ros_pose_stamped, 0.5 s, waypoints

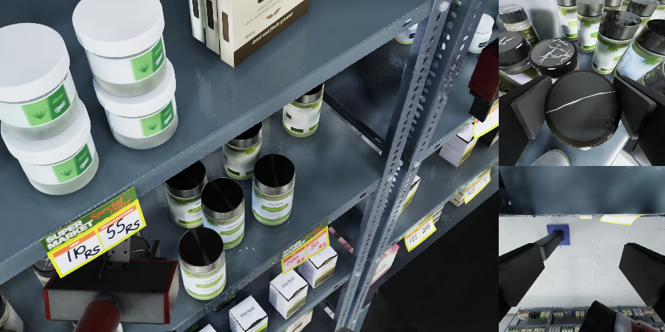R 290 -435 113, 0 -2 -100, 1 -100 2, 78. L 430 191 103, 62 -53 -59, -65 -76 0, 56. Camera 5 318 888, 46 -36 -81, -62 -78 0
right_pose: {position: {x: 0.2899, y: -0.4352, z: 0.1130}, orientation: {x: 1.000, y: 0.003, z: -0.002, w: 0.009}}
right_gripper: {position: 0.0777}
left_pose: {position: {x: 0.4297, y: 0.1915, z: 0.1032}, orientation: {x: 0.835, y: -0.309, z: 0.427, w: 0.158}}
left_gripper: {position: 0.0561}

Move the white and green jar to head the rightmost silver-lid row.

right_gripper: {position: 0.0776}
left_pose: {position: {x: 0.4295, y: 0.1915, z: 0.1001}, orientation: {x: 0.835, y: -0.310, z: 0.426, w: 0.158}}
left_gripper: {position: 0.0704}
